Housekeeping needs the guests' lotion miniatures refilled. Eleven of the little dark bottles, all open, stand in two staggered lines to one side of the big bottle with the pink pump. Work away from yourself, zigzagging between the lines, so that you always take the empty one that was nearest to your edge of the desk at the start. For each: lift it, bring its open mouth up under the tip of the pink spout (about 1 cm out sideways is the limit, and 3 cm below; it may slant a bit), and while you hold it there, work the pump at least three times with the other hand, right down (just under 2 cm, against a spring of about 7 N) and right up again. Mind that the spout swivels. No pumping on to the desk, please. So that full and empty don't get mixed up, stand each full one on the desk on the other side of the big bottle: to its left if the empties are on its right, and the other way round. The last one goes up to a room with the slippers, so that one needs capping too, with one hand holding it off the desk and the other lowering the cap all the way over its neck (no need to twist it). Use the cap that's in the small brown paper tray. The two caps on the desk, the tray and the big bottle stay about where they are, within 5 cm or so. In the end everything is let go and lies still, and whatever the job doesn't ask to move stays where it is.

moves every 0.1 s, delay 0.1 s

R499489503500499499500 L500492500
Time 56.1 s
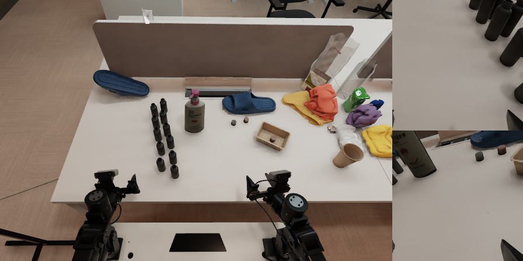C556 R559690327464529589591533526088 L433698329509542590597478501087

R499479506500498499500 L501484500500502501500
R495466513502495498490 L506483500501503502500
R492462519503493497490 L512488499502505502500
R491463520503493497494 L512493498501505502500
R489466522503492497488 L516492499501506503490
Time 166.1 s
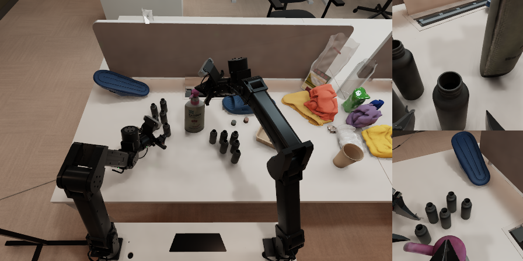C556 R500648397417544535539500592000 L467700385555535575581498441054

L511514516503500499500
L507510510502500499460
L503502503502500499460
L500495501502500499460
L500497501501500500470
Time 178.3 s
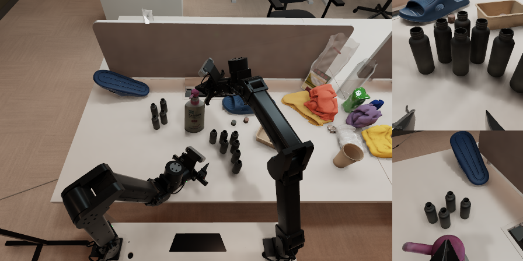C556 R500648397418544536540500592000 L510695345564534569574499432053

L465498516500497501500
L478499509
L479500509500500501500
L474500512500499501500
L466499517500497501500
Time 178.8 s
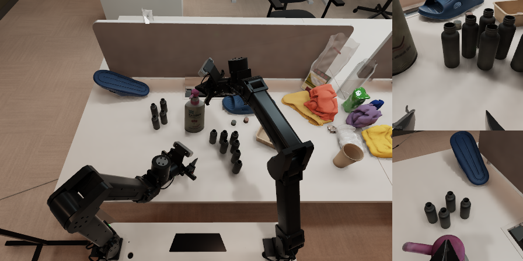C556 R500648397418544536540500592000 L497694351561534572576499436053

L479500510
L480500510499500501500
L475499514499499501500
L468497519500497500500
L481498511
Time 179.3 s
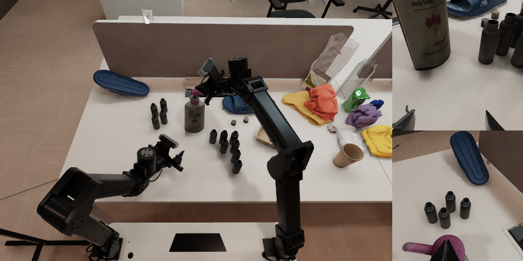C556 R500648397418544536540500592000 L483693359556535575580499441053

L482498511500500500500
L477497516500499501500
L469497521500497501500
L481499512
L482500512500500501500
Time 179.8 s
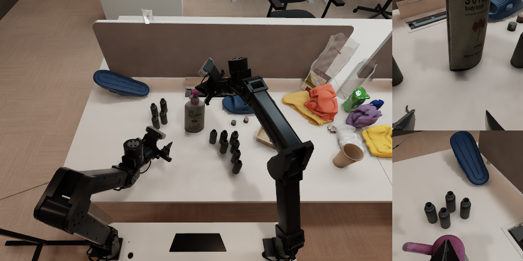C556 R500648397418544536540500592000 L471691367552535578584499445053

L478499517500500500500
L471498522500498500500
L482499513
L484500514499500501500
L483499517499500501500
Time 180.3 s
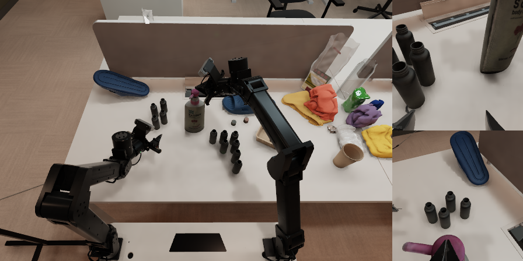C556 R500648397418544536540500592000 L460690375549535580585499448053

L479499518499498501500
L483500514
L491501508
L496500507
L497500509500501500500
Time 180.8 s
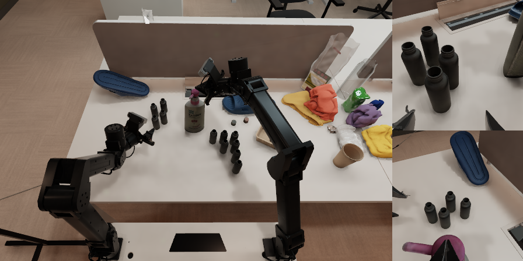C556 R500648397418544536540500592000 L452690383546536581587499451053

L497500509
L496501507
L497500506500500500500
L498500506
L498500506
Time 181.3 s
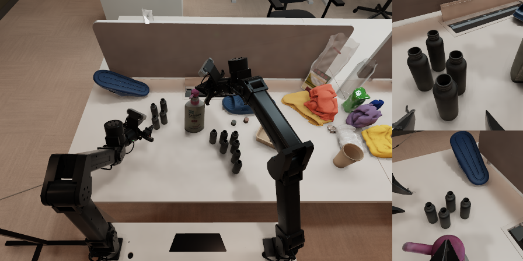C556 R500648397418544536540500592000 L451689387546535582587499451053

L497500506
L498501503
hold
hold
hold
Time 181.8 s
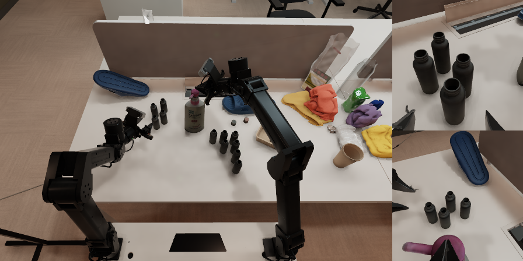C556 R500648397418544536540500592000 L450689389545535582588499452054

hold
hold
hold
hold
hold
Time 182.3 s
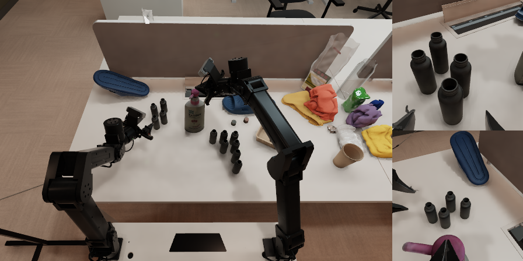C556 R500648397418544536540500592000 L450689389546535581587499451054

L503508506500499499500
L506516512501499499500
L507522519503499498500
L510522523504499498500
L508515519504499499500
L507512517503499499500
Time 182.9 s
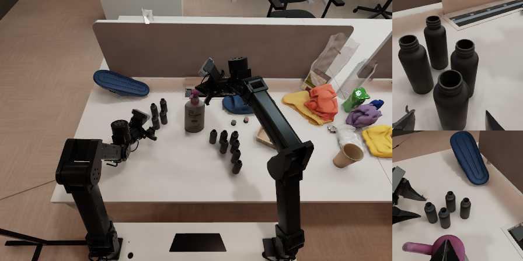C556 R500648397418544536540500592000 L453700395547535581587498450054

L507513518503498499500
L505510512502498499460
L502502505501498500460
L499494503502499500460
L499496502501499500471
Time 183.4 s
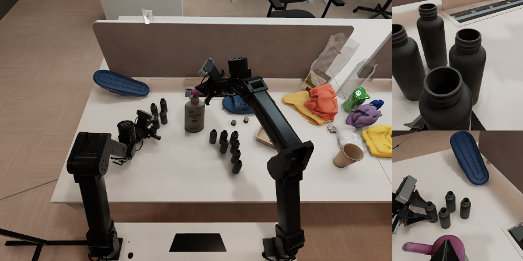C556 R500648397418544536540500592000 L455706400547533582587499451031

L499496502501499499471
L499496501501499499471
L501484499
L502473496500499500490
L514463486497500501490
